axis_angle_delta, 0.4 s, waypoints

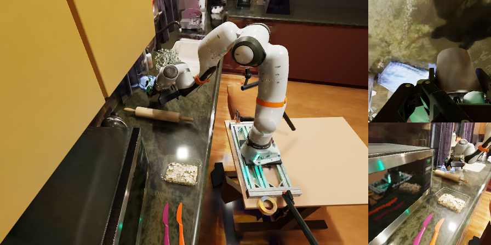R 582 -337 69, 35 -50 -79, 82 58 0, 57. Camera 420 647 841, -2 -69 -73, -100 3 0

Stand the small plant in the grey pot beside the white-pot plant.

position: -11.7 -10.7 0.4; rotation: 0.02 -0.01 -1.00 14.5; gripper: 1.7
